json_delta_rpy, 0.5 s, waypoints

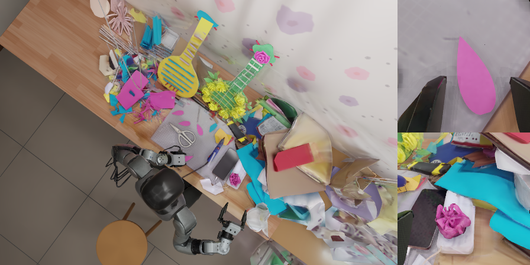R 175 -274 185, 88 40 -26, 40 -91 -6, 82. L 140 47 22, 51 -48 -72, -68 -74 1, 43. Camera 219 21 1373, 5 6 -100, 74 -67 0

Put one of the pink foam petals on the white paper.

{"right": {"position": {"x": 0.0, "y": 0.1, "z": 0.1}}, "left": {"position": {"x": -4.3, "y": 2.6, "z": -15.8}, "rotation": {"roll": 0.2, "pitch": 0.2, "yaw": 0.0}}}
